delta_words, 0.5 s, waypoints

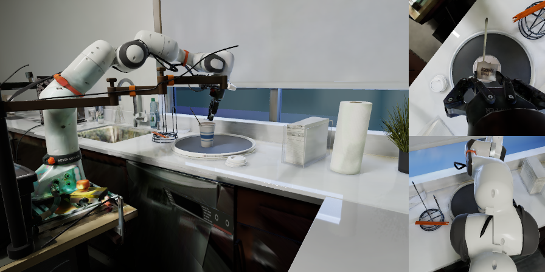R 27 226 1373, -27 96 -7, -10 4 99, 54. Camera 395, 0 23 97, 100 2 0

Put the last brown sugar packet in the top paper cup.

R left 6 down 9 away 2 tipaway 2 tipleft 4 close 40
